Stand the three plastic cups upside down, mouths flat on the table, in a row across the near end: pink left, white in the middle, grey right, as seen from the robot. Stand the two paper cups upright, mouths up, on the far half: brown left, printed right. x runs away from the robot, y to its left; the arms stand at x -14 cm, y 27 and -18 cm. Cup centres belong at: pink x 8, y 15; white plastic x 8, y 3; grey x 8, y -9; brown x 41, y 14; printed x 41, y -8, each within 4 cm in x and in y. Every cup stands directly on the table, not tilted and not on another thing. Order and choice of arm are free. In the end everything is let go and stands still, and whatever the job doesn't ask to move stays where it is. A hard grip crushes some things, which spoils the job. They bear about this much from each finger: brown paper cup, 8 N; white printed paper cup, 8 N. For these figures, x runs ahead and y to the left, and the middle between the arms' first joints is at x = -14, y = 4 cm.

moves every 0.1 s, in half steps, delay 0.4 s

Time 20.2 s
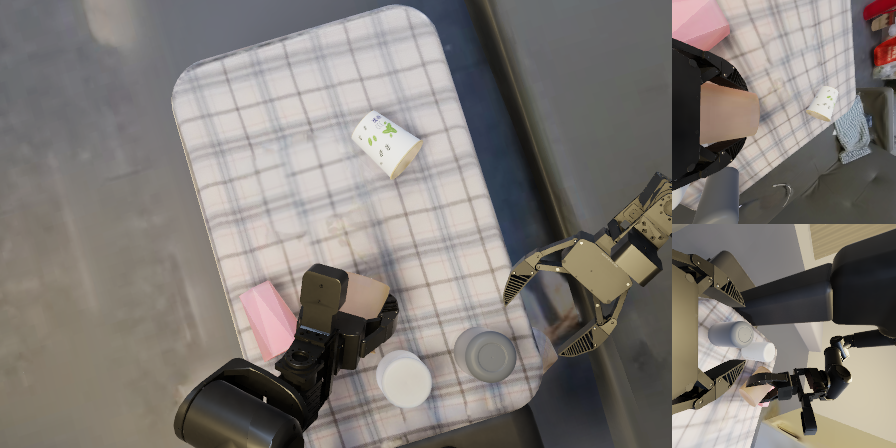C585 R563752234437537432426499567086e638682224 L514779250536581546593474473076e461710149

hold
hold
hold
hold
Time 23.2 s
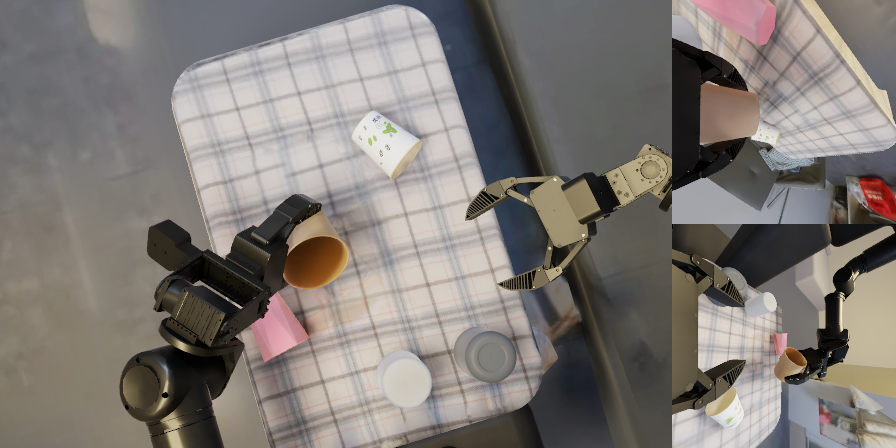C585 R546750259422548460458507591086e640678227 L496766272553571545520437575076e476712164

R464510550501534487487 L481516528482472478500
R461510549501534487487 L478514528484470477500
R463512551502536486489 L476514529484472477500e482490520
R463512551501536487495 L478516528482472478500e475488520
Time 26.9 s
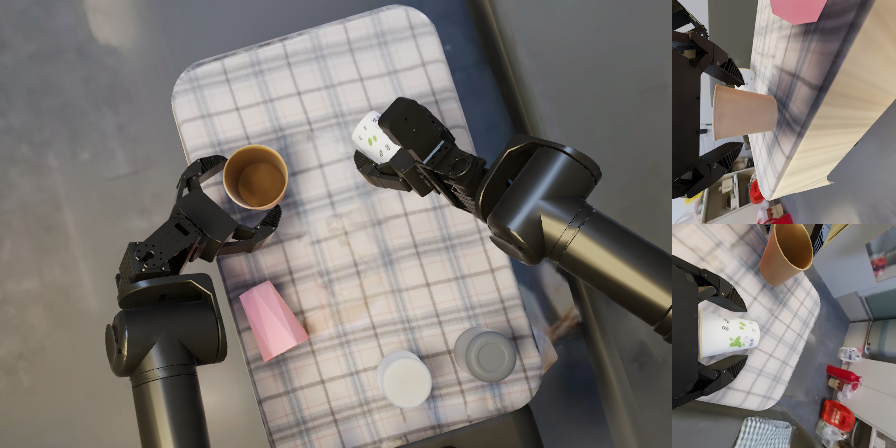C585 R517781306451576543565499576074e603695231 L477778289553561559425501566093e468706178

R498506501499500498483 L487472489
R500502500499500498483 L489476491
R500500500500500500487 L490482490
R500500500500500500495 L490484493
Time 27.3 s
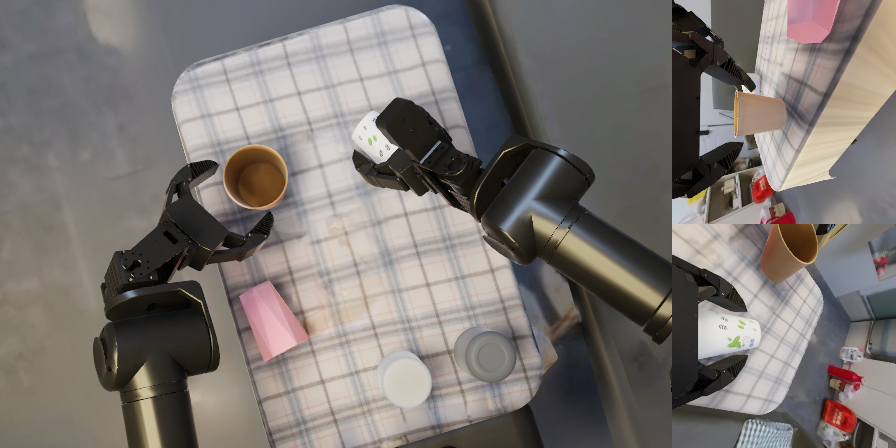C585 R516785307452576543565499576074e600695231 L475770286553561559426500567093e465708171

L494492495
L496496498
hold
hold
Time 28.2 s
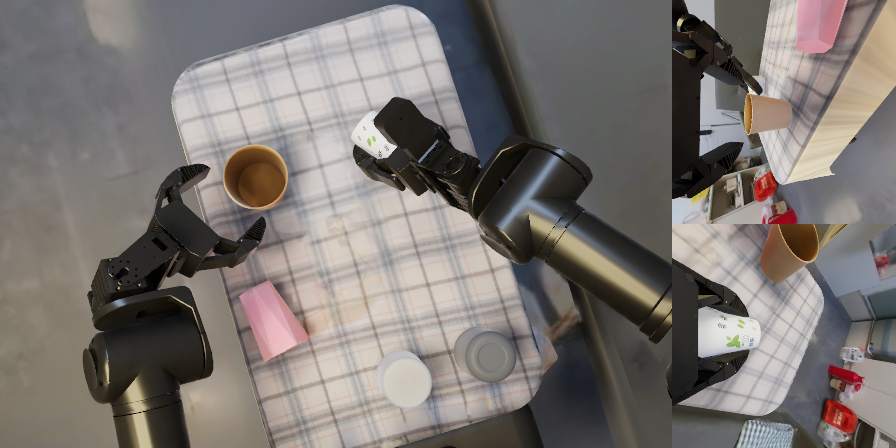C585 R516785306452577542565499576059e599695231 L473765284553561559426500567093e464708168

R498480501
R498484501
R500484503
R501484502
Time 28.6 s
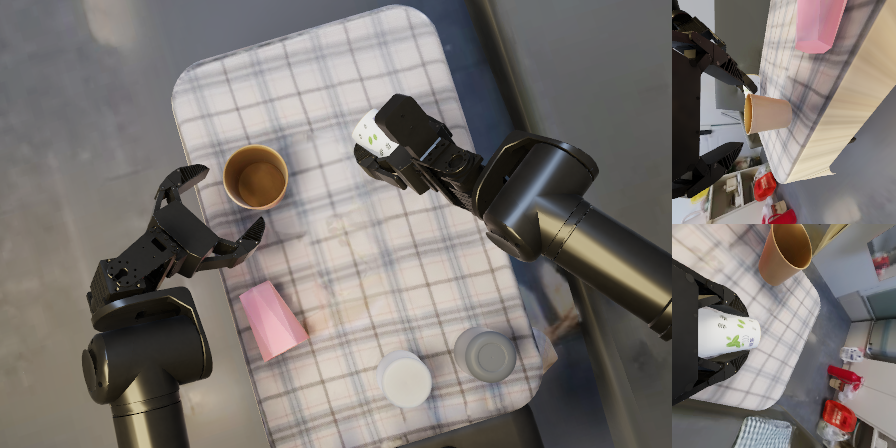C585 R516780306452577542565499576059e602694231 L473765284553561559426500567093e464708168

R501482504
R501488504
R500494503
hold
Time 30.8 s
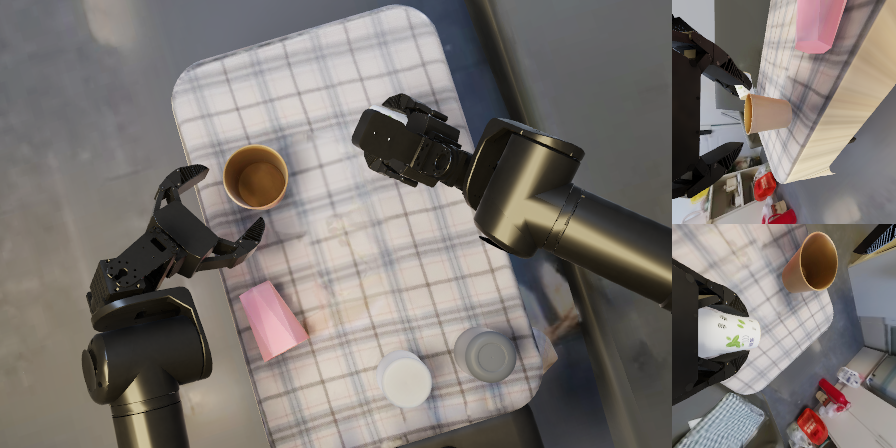C585 R519775307460583539536474590059e603687239 L472765284553561559426500567093e464708168

R507502500513472476500 L501502492501508504500
R505502497513470476500 L503504483501516509500
R506502498513470476500 L504506478500526514500
R503504498512470475500 L507508475502532516500
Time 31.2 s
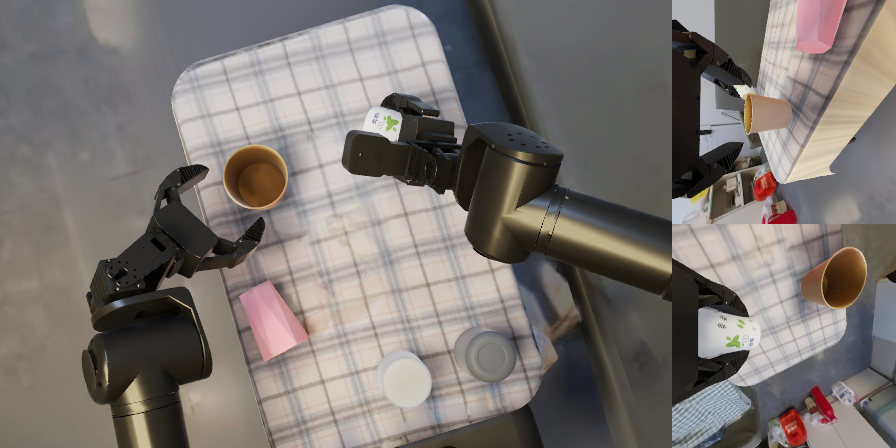C585 R521775307467586540512462592059e601683242 L472765284553561559426500567093e464708168

R503504498512470475500 L505506477503534518500
R506502498513472476500 L506508474501536519500
R509504499513472476500 L506508474501536519500
R506504498512470475500 L504508475502536520500
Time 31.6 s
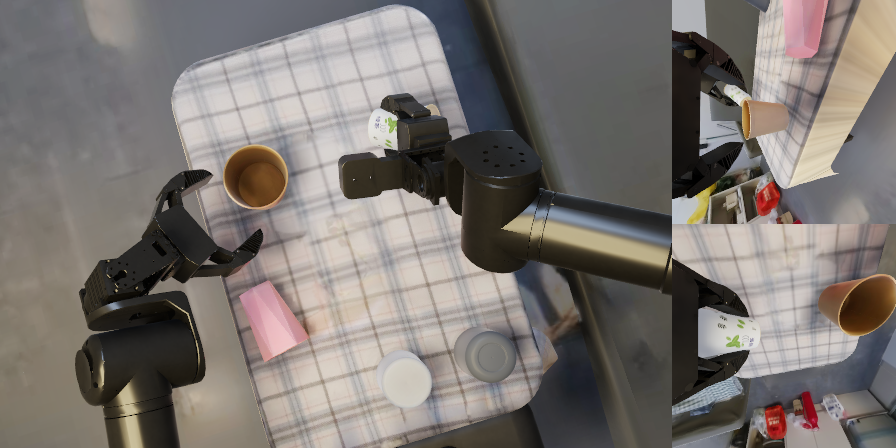C585 R523776307474587542486454588059e599679245 L473766280556564552436494577093e461707168

R506504498512470475500 L505508472501534519500
R507502500513472476500 L506506474503534518500
R506504498513472476500 L506508474503536518500
R506506498512470475500 L505508472501536519500
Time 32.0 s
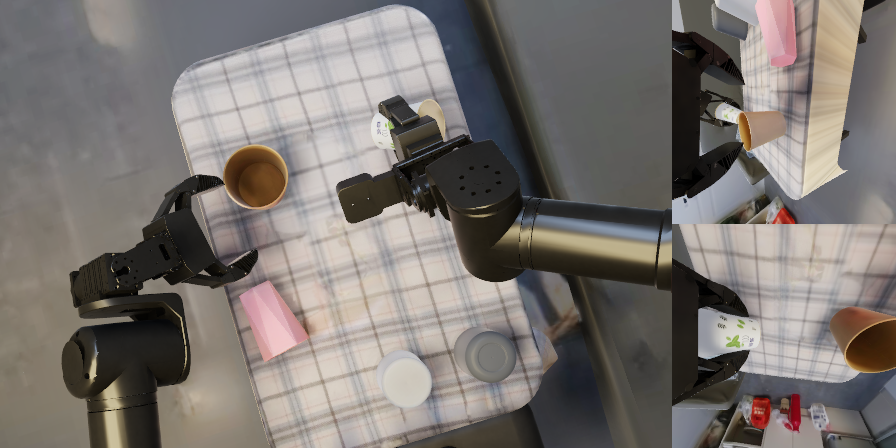C585 R524776307480587545461451578059e597676247 L474767275559571538459486590093e455705169

R506506498512470475500 L503506473501534519500
R508506501513472474500 L504506475503534518500e470478509
R508506501513472474500 L504508475503536518482e469476512
R507506500512470475500 L502508472502536520482
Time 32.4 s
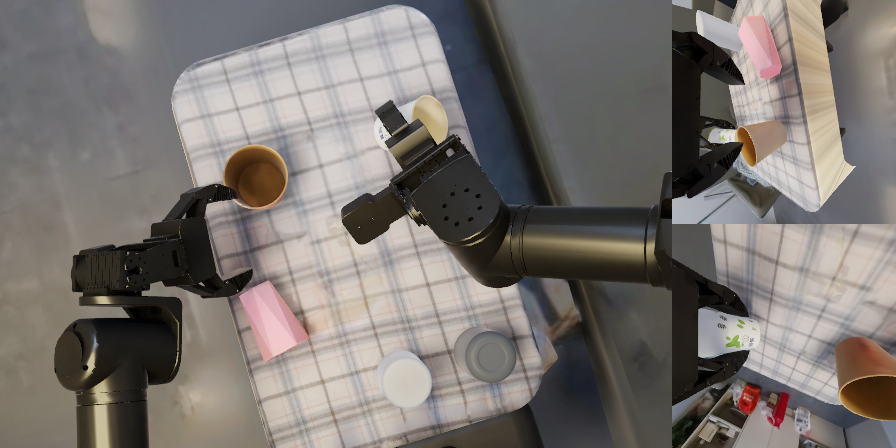C585 R526777308486586549439453564059e594672249 L475768269557578525485481597093e451702170

R510506503513470476500 L505506472502536520484
R510506503514472475500 L506506474503536518492
R508508501513472474500 L505504477503536518500
R506508501512472475500 L503506473501536519500e479478512
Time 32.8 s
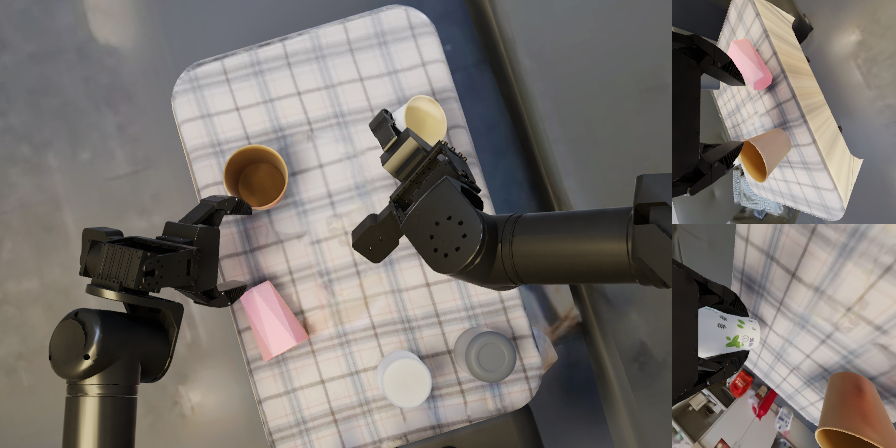C585 R527778308490584554420461545059e590670250 L475769263551585513511479597087e446698172

R506506505513472474500e490504497 L505504472501536519500e476476512
R505506504513472474500e492508496 L504504475504536519500
R507512500513474476500 L507504475504536519500
R504512499513472476500 L506506474503536518500
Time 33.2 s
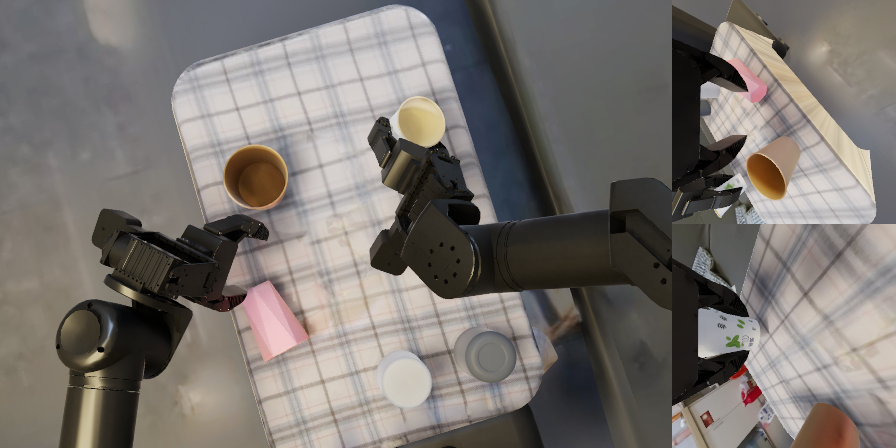C585 R528779308492580559407473525059e586668251 L476771258541591502538481590075e444696174

R504510502511474477500 L505504477503536518500
R503506505509480481500 L503504476502532516500e483478514
R503504505508488487500e505512497 L504502485501522512500e482476513
R502504503504494492500e513516494 L499502488501518512500
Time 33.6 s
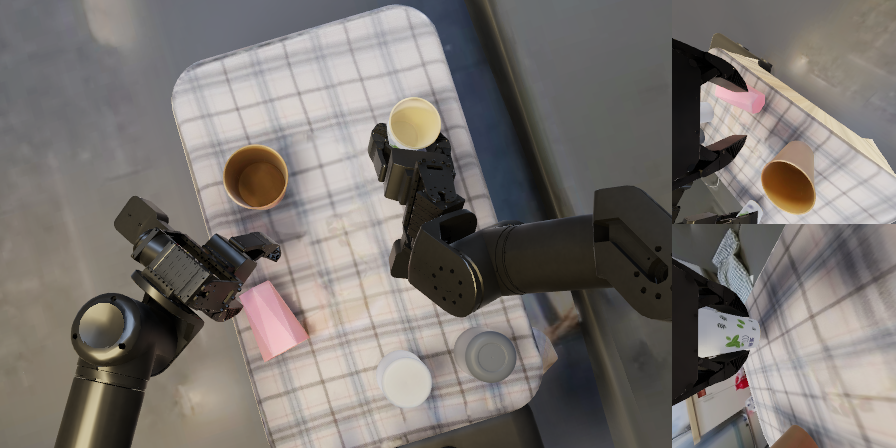C585 R528780308493575565401488503059e583669250 L477772252528596495562486577075e441693176

R506512498 L504502488503522510500
R503510500500498497500 L504502485501524512500
R501506502 L501500492500514507500
R497508500 L505500494502512506500e488480514
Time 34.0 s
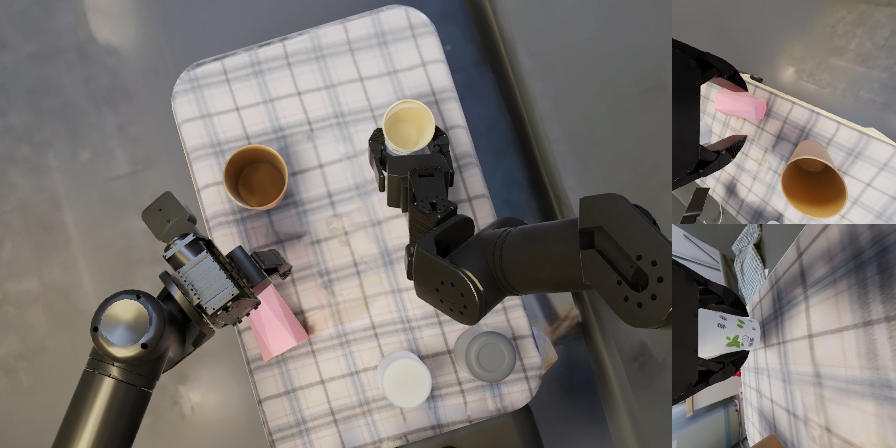C585 R528781309493572569400499490059e581670249 L477773248516598492577492564075e439690178

R499514498e510522490 L503502490501516509500e486476515
R500512497e515522490 L500500493500514507500
R506506501
hold
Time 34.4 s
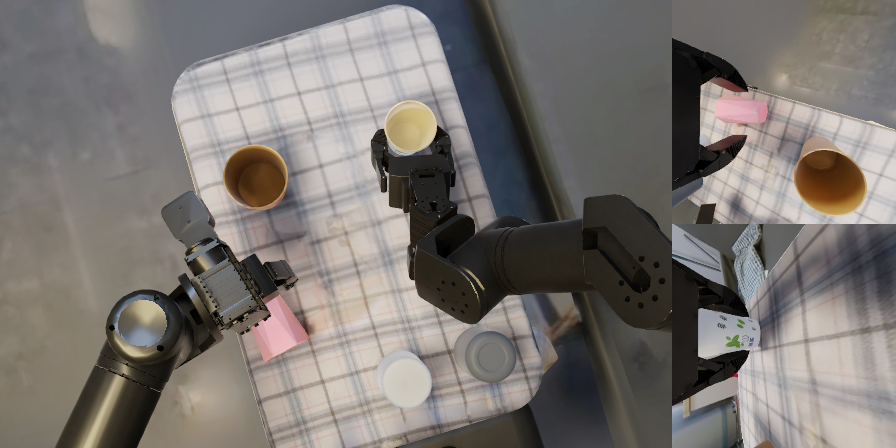C585 R529783309493572569401500490059e582672248 L478773246509599491584497554075e439689179

hold
hold
hold
R502500499500500500517 L500512497
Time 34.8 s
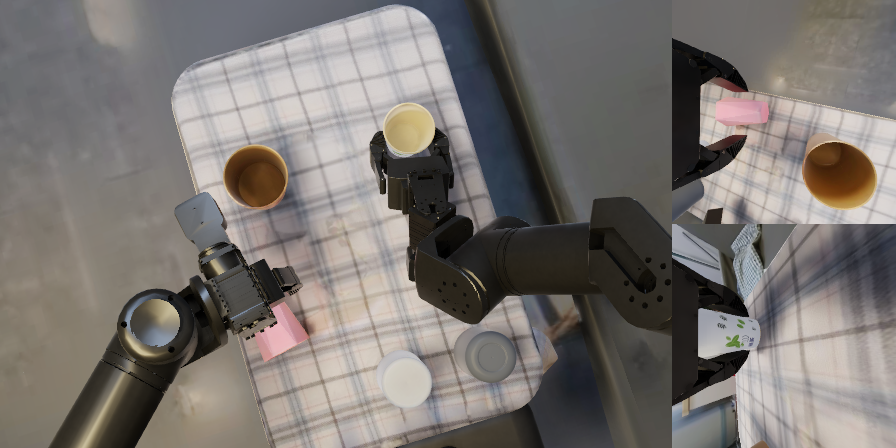C585 R529784309493572569401501489059e584674247 L478773245505599491587500548075e437686181

R502500499500500500517 L499522496
R501484492500500500514 L500534493
R502468486500500500506 L501542492
R501446480e538470519 L501544492
R502436474e545464522 L501542492e509502509
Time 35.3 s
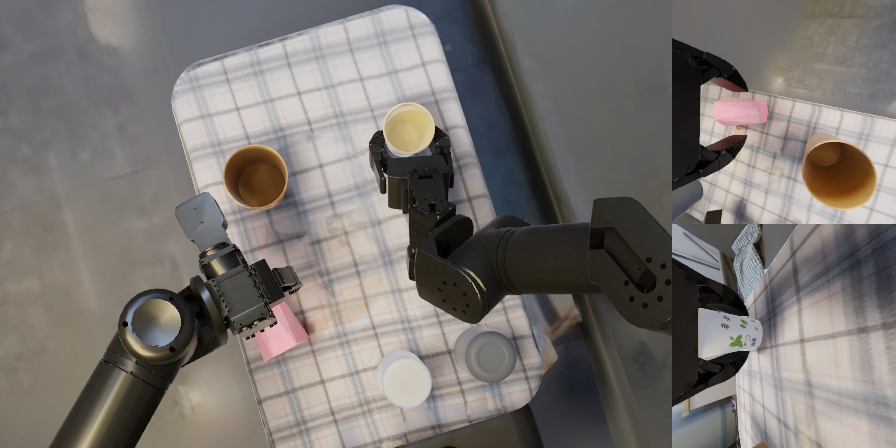C585 R529784309493572569401501489061e584674247 L478774245505600492588499548075e437686181

R497458482 L501524494e503498508
R492462486 L498518497
R500456483 L500520500
R500454483 L500518497
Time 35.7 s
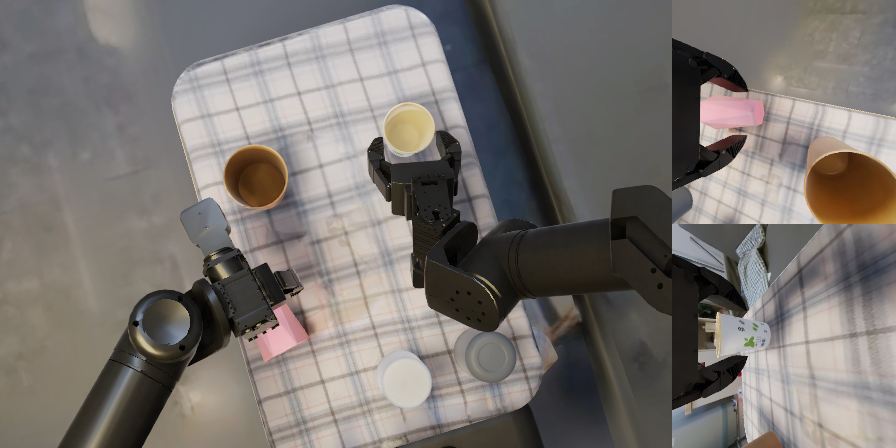C585 R530777306494572569401502490076e588670250 L478782244505600492588499548075e439688182

R500462483 L500512497
R501472487 L502508499500498500477
R500476490 L502504499500498500477
R503480493 L502502499499500498481
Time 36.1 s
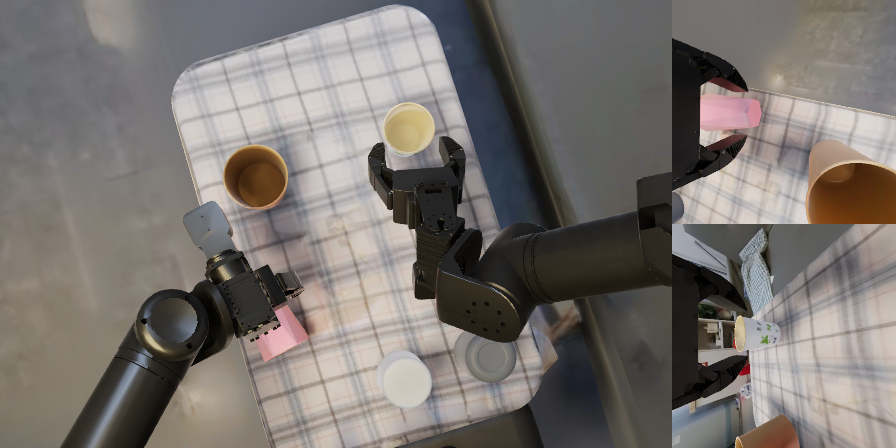C585 R530770302494572569401501490076e592665252 L478786244505600492588499548075e440688183

R501482494 L502500499499500498492
R500490497 L502488499500500500495
L502474499500500500495
L501468502502500499495
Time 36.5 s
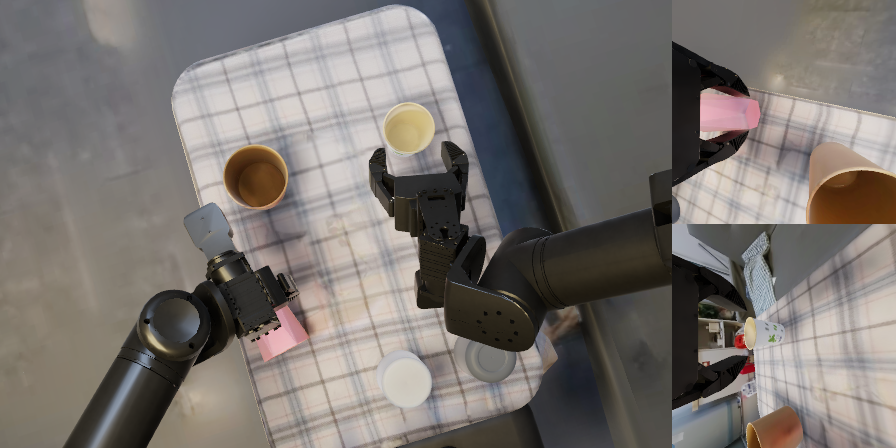C585 R530764299493572569401501490076e595661254 L478787244505600492587500549060e441689183

L500472503502498499505
L500478503
L501482502
L500484503
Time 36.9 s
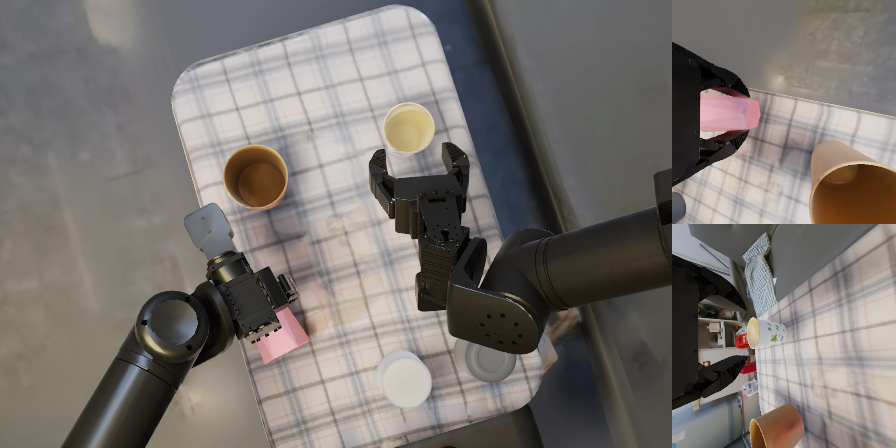C585 R530761299493572569401501489076e595660254 L478784243505599491588500548057e440688182

L500484503e490484507
L500484503e489482508
L497484502
L500490500
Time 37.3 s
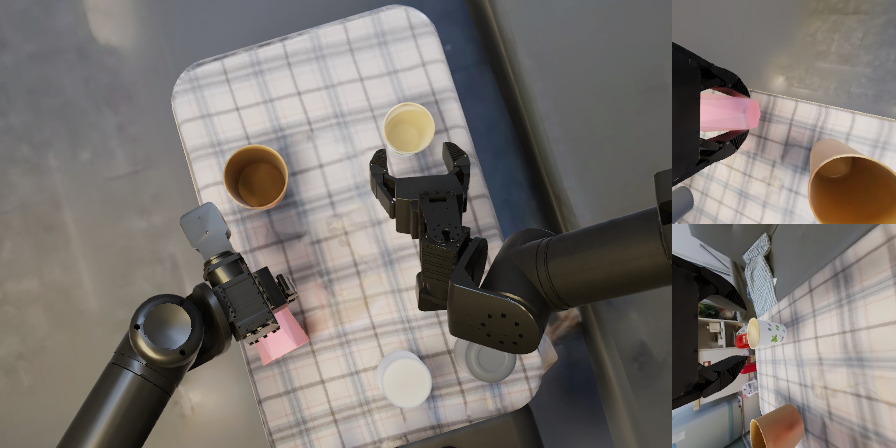C585 R530761299493572569401501489076e595660254 L478781243505599491587500549057e438687181

L500496500
hold
hold
hold
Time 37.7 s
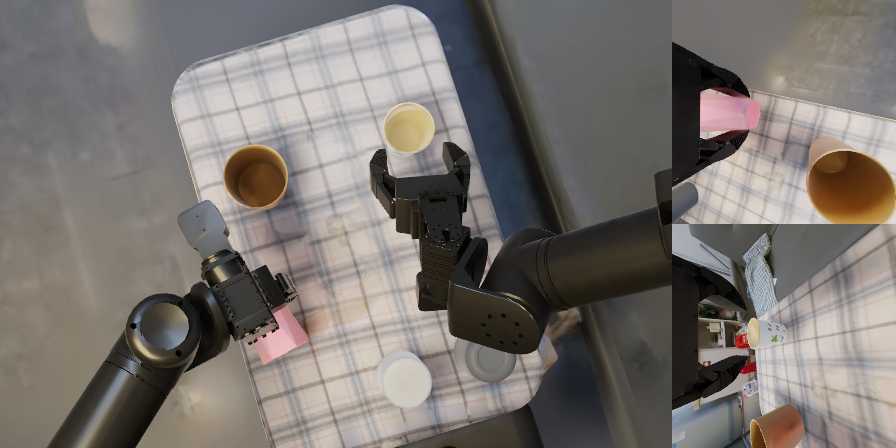C585 R530761299493572569401501489076e595660254 L478778243505600492587499549057e436685181

L504492495508504501500
L508488487517506503500
L517488476525508504500
L522490472533512506500
L525490470536514506500
L527492466535512505500
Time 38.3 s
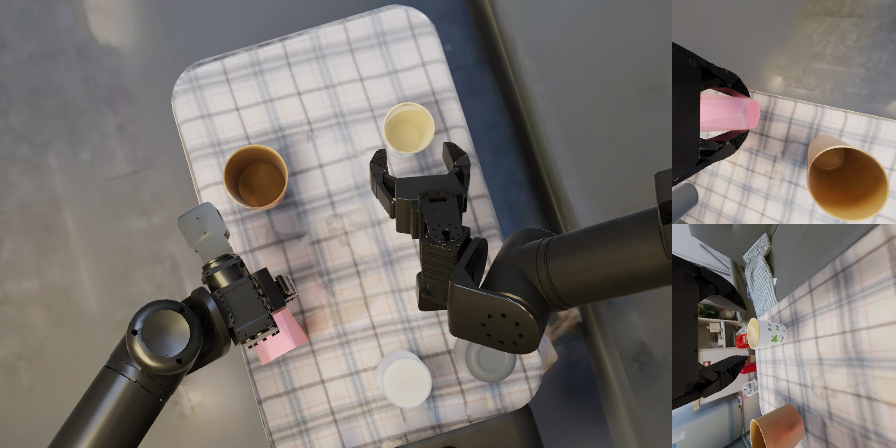C585 R530761299493572569401501489076e595660254 L478777243504600496588498548057e434684179

L528492463535512505500
L527494462535512505500
L527494462535512505500
L526496460533512506500
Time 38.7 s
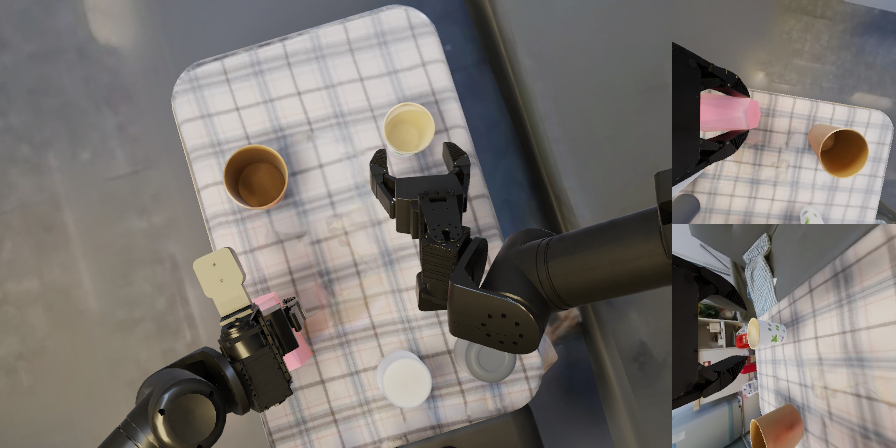C585 R530761299493572569401501489076e595660254 L480774240499598521591492540057e429684167

L526498460533512506500
L526498460533512506500
L524498458533512506500
L523500459533512506500
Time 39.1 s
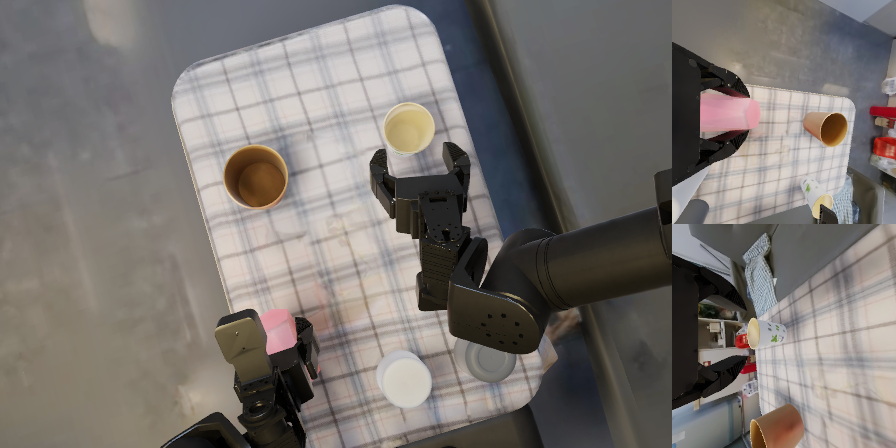C585 R530761299493572569401501489076e595660254 L484771236497590544594488531057e426685155

L520504459532512507500
L518504460533510509500
L521502463535510507500e530526459
L521506461533512506500e534528461
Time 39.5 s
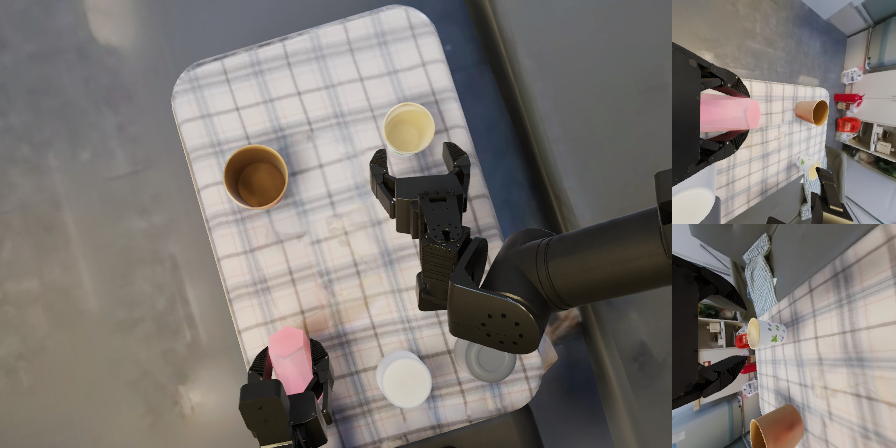C585 R530761299493572569401501489076e595660254 L489768230498571570597486517057e427686144

L515506462533510509500
L516504467534510510500
L519506467535510507500
L516510467535512507500
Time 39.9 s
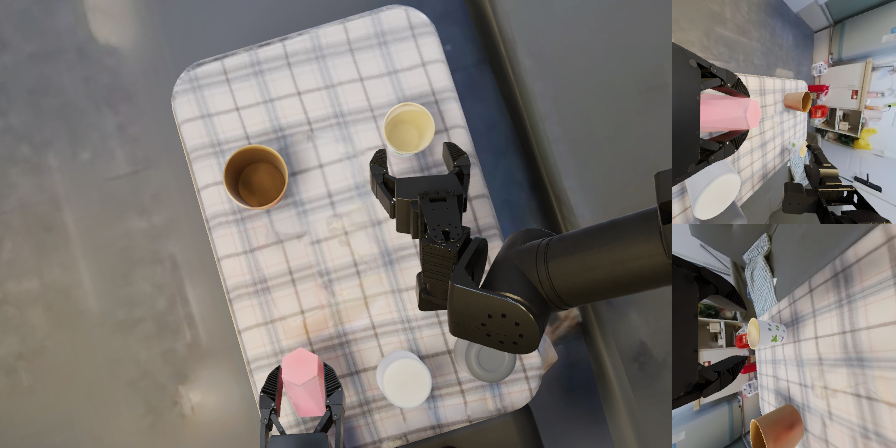C585 R530761299493572569401501489076e595660254 L493766224502550587599488505057e432691137

L511516470533510509500
L507520478529508509500
L505518487519506506500
L500520493511502505500
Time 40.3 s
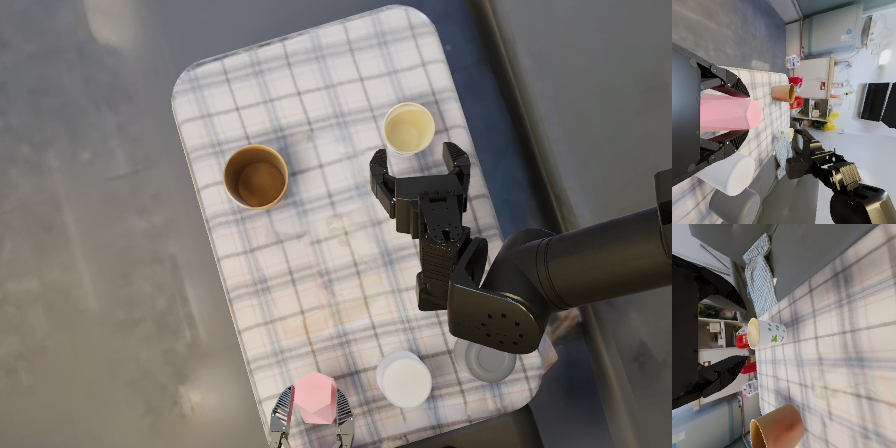C585 R530761299493572569401501489076e595660254 L497765218506529596600492496058e439696134

L499518496
L502518496504500502500
L500512497
L499514498
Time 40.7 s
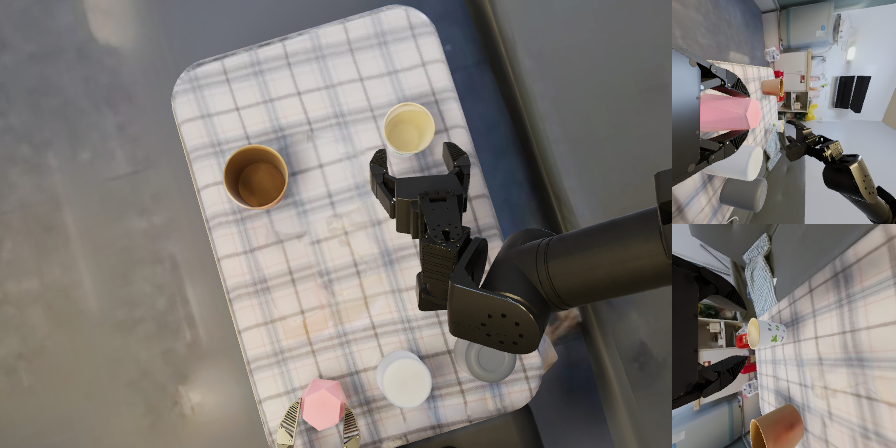C585 R530761299493572569401501489076e595660254 L500767214512508599599498488058e451705135

L497514500
L500512500
L500506500
hold
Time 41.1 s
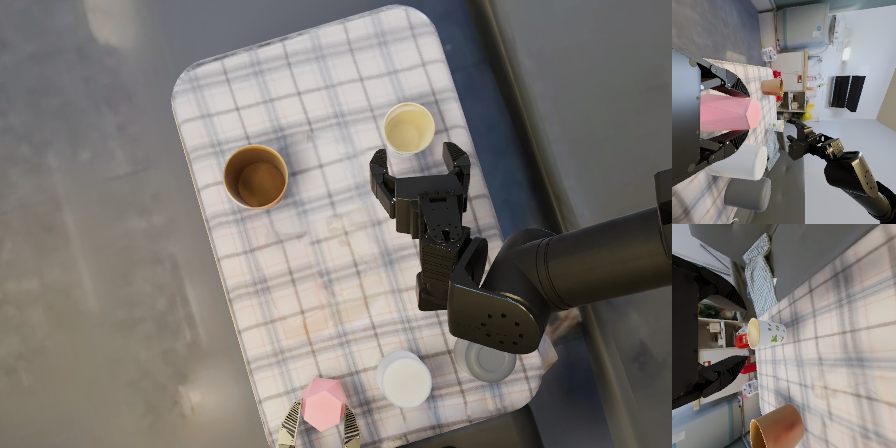C585 R530761299493572569401501489076e595660254 L500770213512505599599499488058e456707136

hold
hold
L500500500500500500520
L500500500500500500520
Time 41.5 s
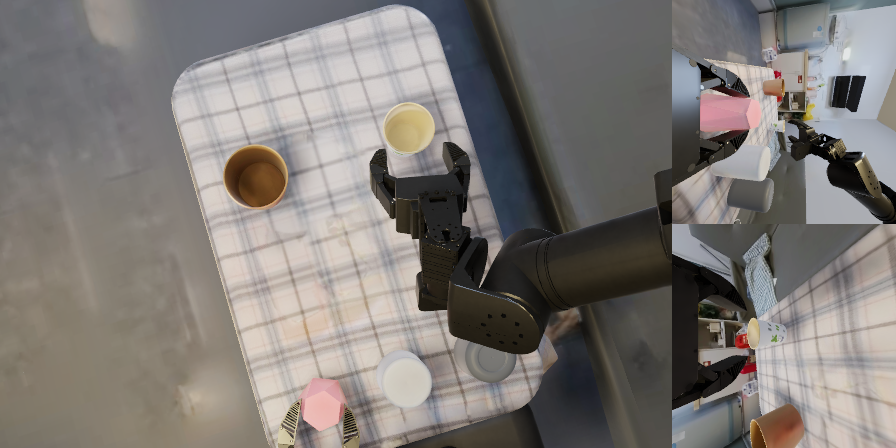C585 R530761299493572569401501489076e595660254 L500771213512505599599500488058e458708136

L499486488500500500517
L497474475500500500507
L494462457
L496452449
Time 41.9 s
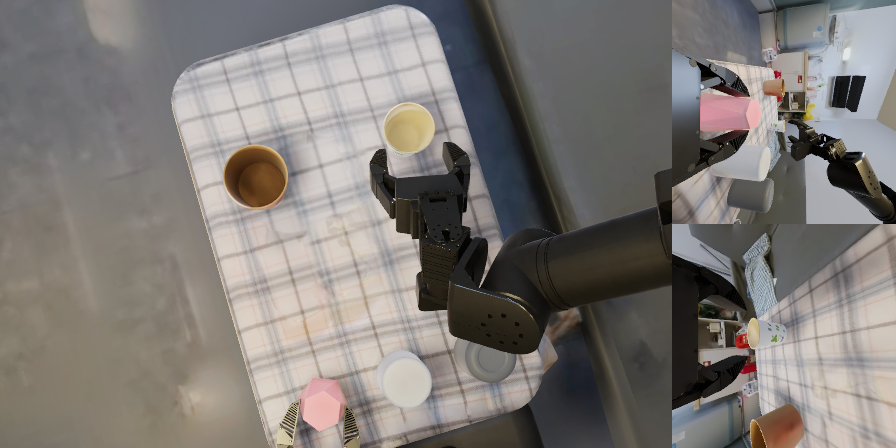C585 R530761299493572569401501489076e595660254 L500772213512505599599500488065e458708136

L497454451
L496458456
L497466465
L496472471
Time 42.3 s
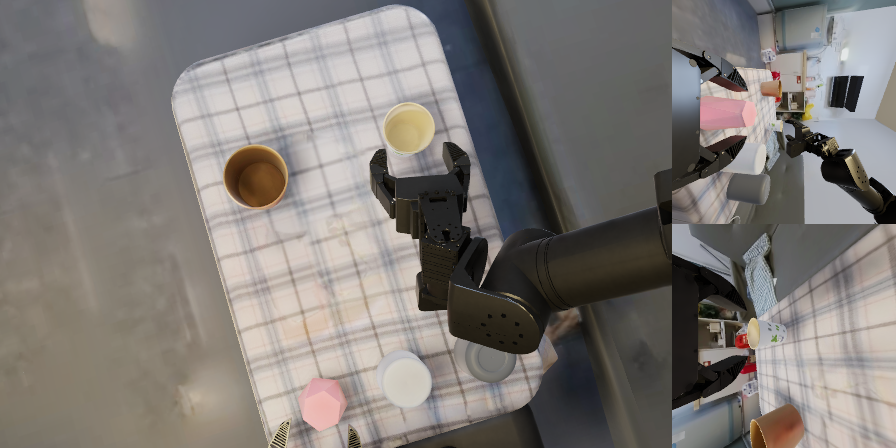C585 R530761299493572569401501489076e595660254 L499767209512505599599500488077e453705133

L498478477
L498482480
L500486486
L499488488
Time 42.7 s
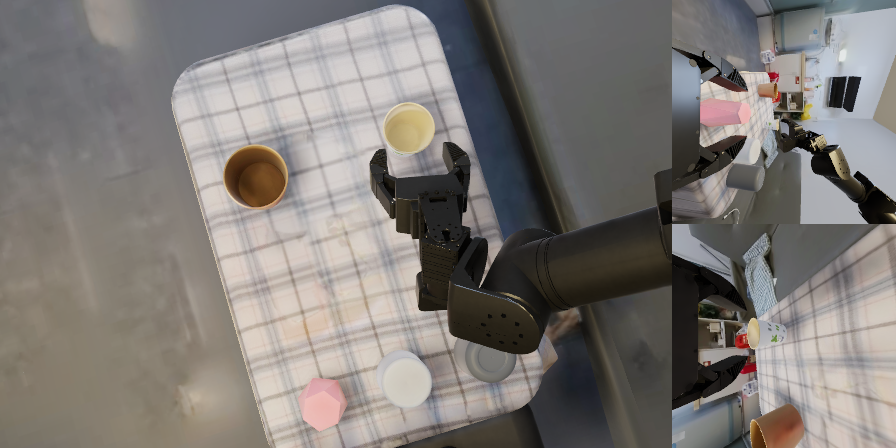C585 R530761299493572569401501489076e595660254 L498758199512505599599500488077e445699126

L498492494
L498496497
hold
hold
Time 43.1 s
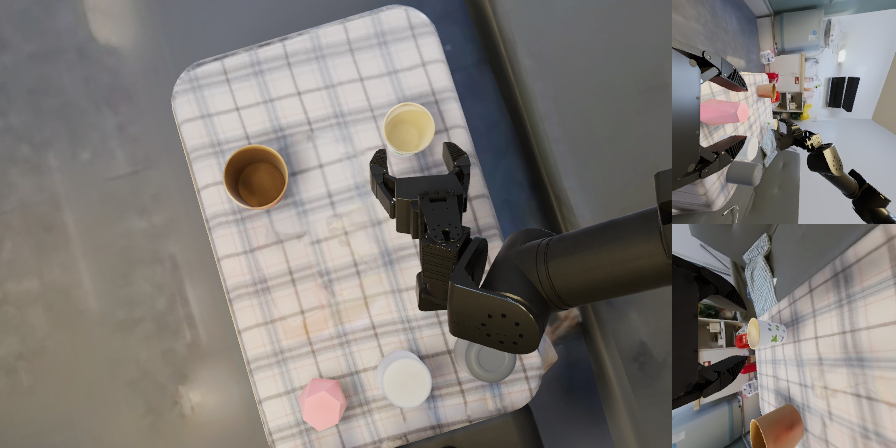C585 R530761299493572569401501489076e595660254 L498755196512505599599500488077e443696124

hold
hold
hold
hold
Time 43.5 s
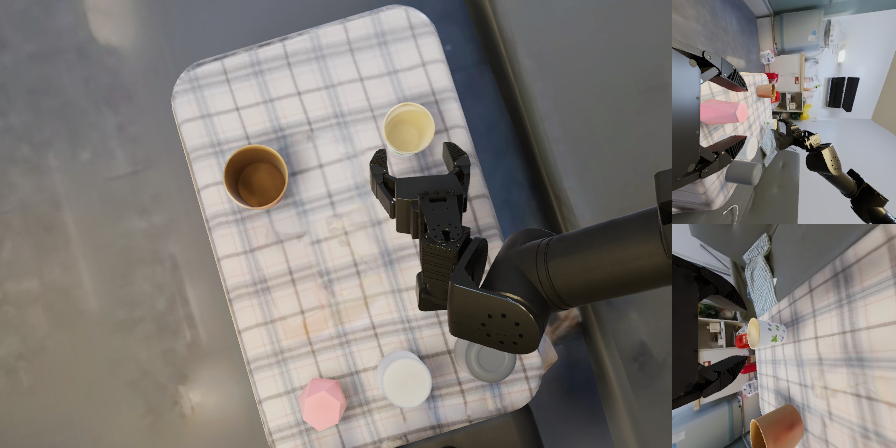C585 R530761299493572569401501489076e595660254 L498754195512505599599499488077e442696124

hold
hold
hold
hold
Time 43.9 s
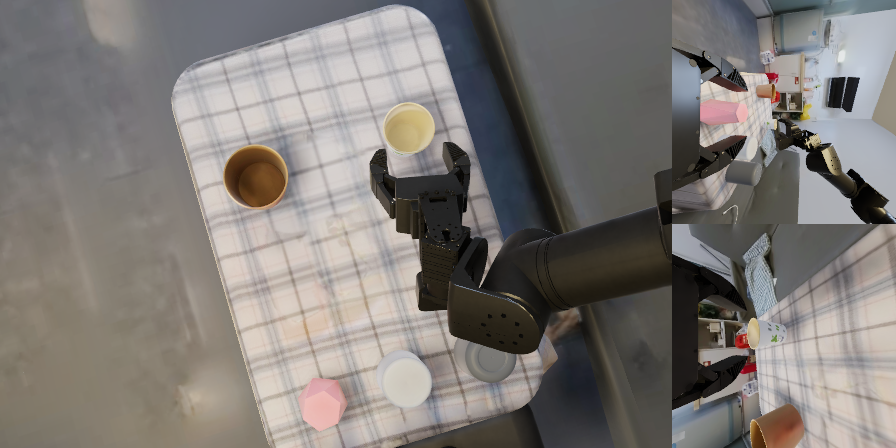C585 R530761299493572569401501489076e595660254 L497754195512505599599500488077e442696124

hold
hold
hold
hold
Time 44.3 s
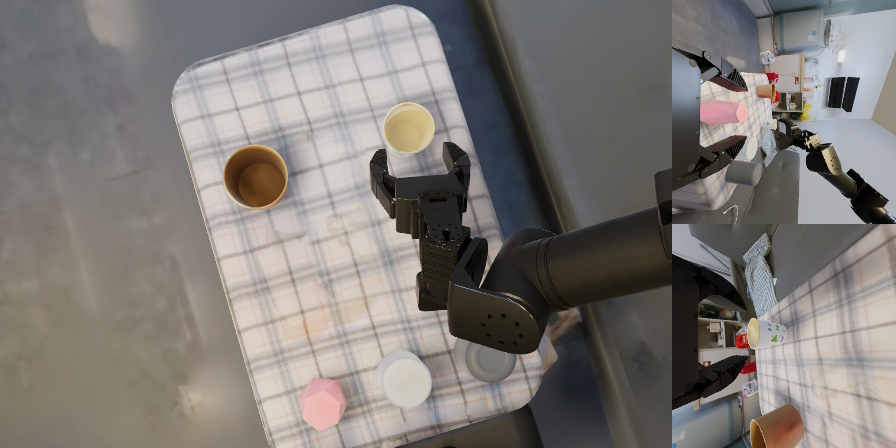C585 R530761299493572569401501489076e595660254 L497754195512505599599500488077e442695124

done
